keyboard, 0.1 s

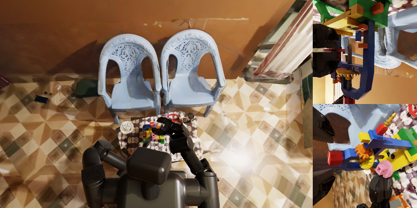R -20 1102 361, -67 64 37, -48 0 -88, 55. L -59 1262 302, 56 0 83, 0 -100 0, 7. Camera 1405, -1 90 43, 100 1 0

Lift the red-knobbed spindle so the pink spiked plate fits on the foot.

R> a1 f2 w1 x1 L> x7
